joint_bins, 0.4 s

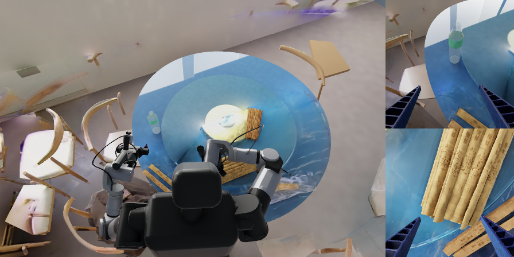R joints -68 -49 66 -114 -64 94 40, 328 -153 88, 13 -18 -97, -79 -62 1, 103. L joints -8 29 16 -138 33 83 81, 440 285 230, 82 -11 -56, -14 -99 0, 103. Camera -129 -11 1348, 50 -2 -86, -5 -100 -1

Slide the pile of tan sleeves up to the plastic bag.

122 135 135 128 124 129 156 255 128 128 128 128 128 128 128 255
